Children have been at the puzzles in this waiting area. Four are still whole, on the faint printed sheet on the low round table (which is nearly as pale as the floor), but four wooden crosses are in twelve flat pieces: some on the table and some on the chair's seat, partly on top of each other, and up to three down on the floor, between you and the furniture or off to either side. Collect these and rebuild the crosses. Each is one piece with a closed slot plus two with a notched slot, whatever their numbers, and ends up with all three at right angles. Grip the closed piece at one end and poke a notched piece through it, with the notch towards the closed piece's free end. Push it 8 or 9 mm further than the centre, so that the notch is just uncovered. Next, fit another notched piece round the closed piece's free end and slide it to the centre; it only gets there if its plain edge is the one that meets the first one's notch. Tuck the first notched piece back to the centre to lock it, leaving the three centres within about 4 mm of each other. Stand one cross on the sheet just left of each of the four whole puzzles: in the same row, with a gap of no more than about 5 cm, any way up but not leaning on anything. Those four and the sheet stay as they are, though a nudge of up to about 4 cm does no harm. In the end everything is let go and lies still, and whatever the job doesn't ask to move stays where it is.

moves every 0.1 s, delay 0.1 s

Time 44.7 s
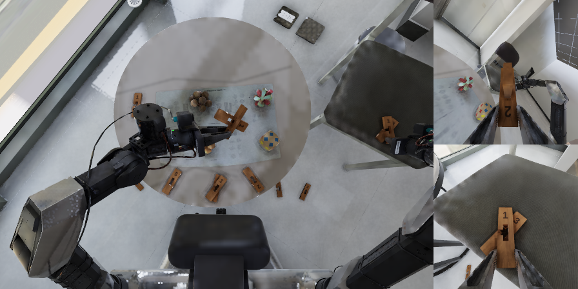C582 R637674277502591541600497503024 L505633274596521520529429436024

R477470500502511512490 L497505498514501506490
R470472500502513514490 L497502499514500506490
R467475499501513514490 L497502499514500506490
R464479498500512514490 L497502498514500506490
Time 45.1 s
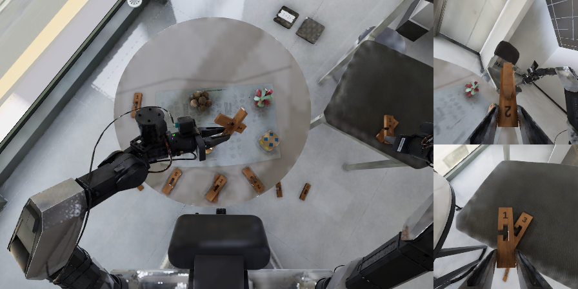C582 R628665276492591542597516483024 L504635274594525524534446423024

R463481498500512514490 L497502498514500506490
R462482497499512514490 L497502498514500506490
R462483497498511514490 L497502499515500506490
R462483497498511514490 L497502499514500506490
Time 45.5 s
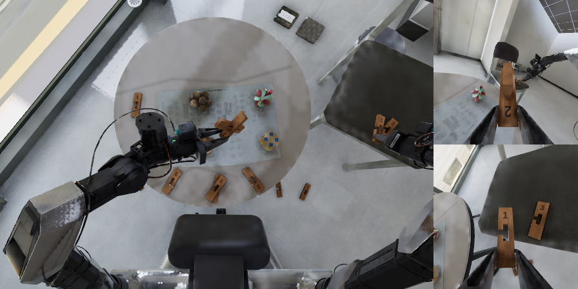C582 R614660275482589542587534465024 L503637274591528530538468413024

R462484497497512515490 L497503498514500506490
R461485496496511515490 L497503498514500505490
R462485497496511514490 L497503498514500505490
R462485496495511514490 L497503499514500506490
